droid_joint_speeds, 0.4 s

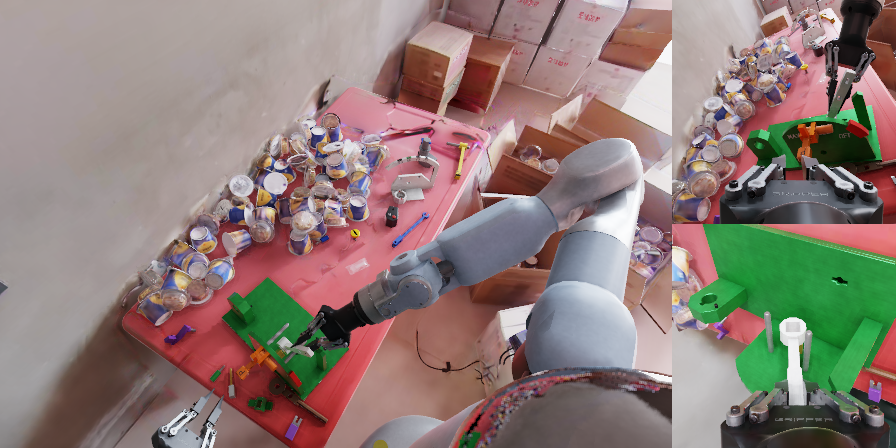R joints 28 4 -90 134 -160 10 9, 370 -116 115, 50 62 -60, -82 12 -56, 16. L joints -55 -20 101 -121 -47 -3 20, 411 49 198, 29 -81 -51, -90 -6 -43, 19. Camera 149 61 906, 34 -50 -80, -82 -57 0

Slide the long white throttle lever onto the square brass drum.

[-0.01, 0.01, 0.00, 0.01, 0.00, 0.02, -0.02, 1.00, 0.00, 0.00, 0.00, 0.00, 0.00, 0.00, 0.00, 0.81]
